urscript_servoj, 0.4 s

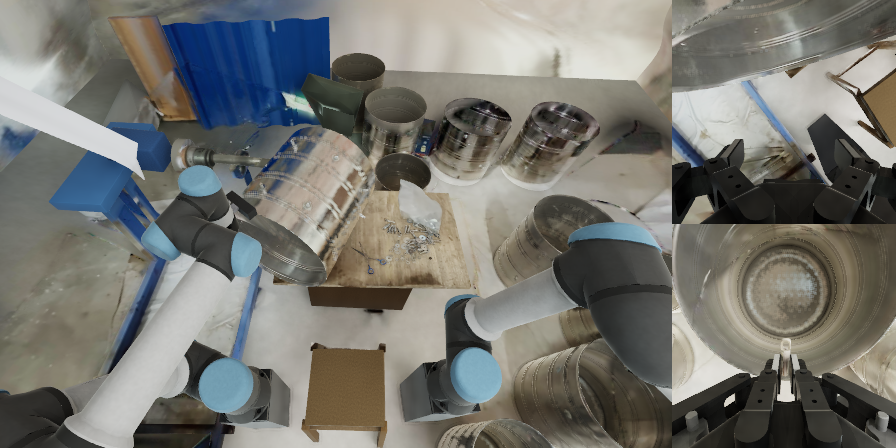R joints -282 -73 115 -133 -90 23, 25 -842 71, 0 -1 -100, -82 57 0, 8. L joints -205 -117 117 -89 -90 17, 324 310 310, 0 0 -100, -67 -74 0, 85. Camera -126 40 1070, 57 -2 -82, -3 -100 0
servoj([-4.9241, -1.2757, 2.0138, -2.3138, -1.5724, 0.3948]) # right
rq_move(230) # right
servoj([-3.5749, -2.0505, 2.0367, -1.5570, -1.5667, 0.3045]) # left
rq_move(0) # left

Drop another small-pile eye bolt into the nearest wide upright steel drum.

servoj([-4.9430, -1.2450, 1.9784, -2.3021, -1.5701, 0.3759]) # right
rq_move(167) # right
